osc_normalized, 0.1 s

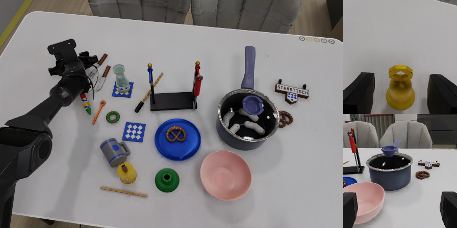R 182 -267 173, 98 13 -13, 12 -99 -4, 80. L 661 387 30, 73 48 -48, 53 -85 -3, 49. Camera 116 -37 698, 49 7 -87, 14 -99 0

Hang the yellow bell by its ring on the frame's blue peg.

[0.000, 0.000, 0.000, 0.000, 0.000, 0.000, -1.00, 0.006, 0.003, -0.003, 0.000, 0.000, 0.000, -0.21]
